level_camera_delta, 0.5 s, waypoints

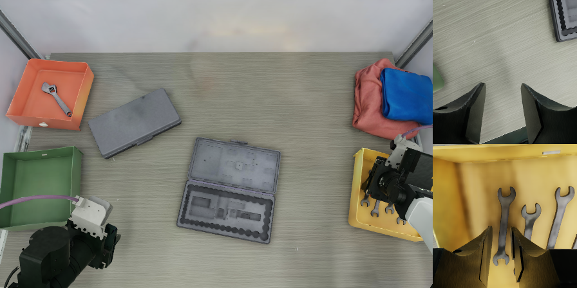R 413 841 210, 13 86 50, 95 3 -31, 21. L -244 729 79, 28 68 68, 92 0 -38, 45. Camera 863, 0 93 37, 100 0 0

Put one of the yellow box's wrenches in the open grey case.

R464402486505491500485 L500499500500499500499
